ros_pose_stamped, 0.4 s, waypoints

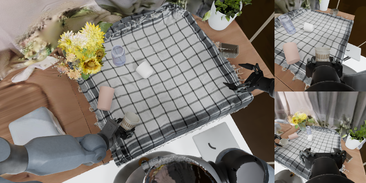R 298 -442 270, 73 32 -61, 41 -91 0, 103. L 310 4 77, 24 -53 -81, -88 -48 6, 64. Camera 113 48 1184, 28 -12 -95, -40 -92 0
right_pose: {position: {x: 0.2976, y: -0.4424, z: 0.2697}, orientation: {x: -0.877, y: -0.186, z: -0.433, w: 0.092}}
right_gripper: {position: 0.1032}
left_pose: {position: {x: 0.3098, y: 0.0042, z: 0.0766}, orientation: {x: 0.823, y: -0.478, z: 0.249, w: 0.179}}
left_gripper: {position: 0.0638}

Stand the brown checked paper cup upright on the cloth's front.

left_pose: {position: {x: 0.3259, y: -0.0876, z: 0.0858}, orientation: {x: 0.716, y: -0.466, z: 0.423, w: 0.301}}
left_gripper: {position: 0.0228}
